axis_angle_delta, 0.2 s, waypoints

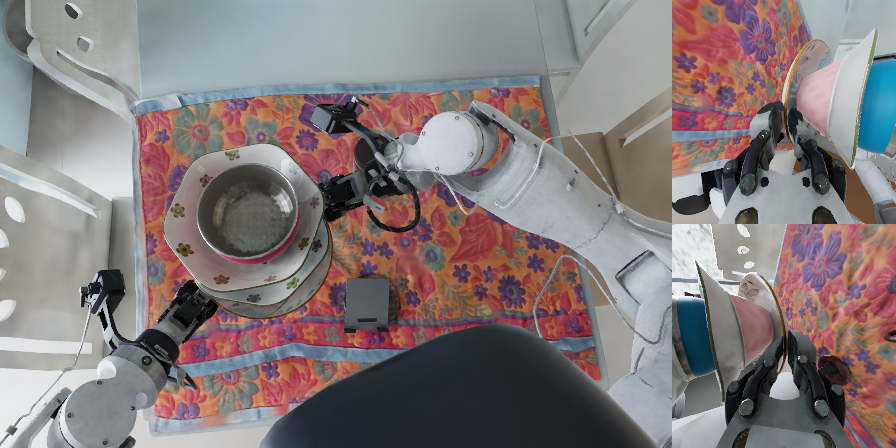R 422 -66 197, 18 77 -61, 13 -63 -76, 5. L 371 129 200, 50 -61 -61, 14 -64 76, 6. Camera 195 4 1035, 22 -10 -97, -42 -91 0

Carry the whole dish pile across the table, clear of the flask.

right position: -0.3 2.3 -0.8; rotation: 0.35 -0.03 0.94 0.8; gripper: 0.0
left position: -0.3 2.2 -1.4; rotation: 0.34 0.46 0.82 1.7; gripper: 0.0
